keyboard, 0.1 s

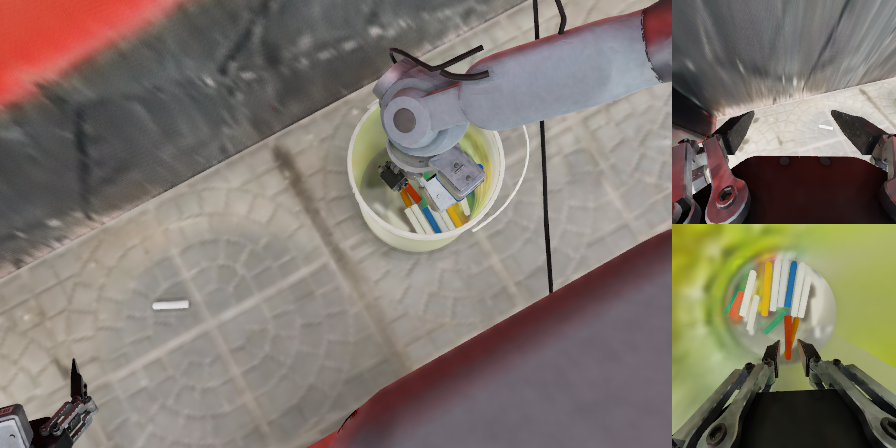R 99 1161 292, 0 100 0, -77 0 -64, 26. L -350 970 19, -22 57 79, 97 2 26, 101. Camera 1203, 0 98 19, 100 0 0

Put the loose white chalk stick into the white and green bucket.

R> r13 w1
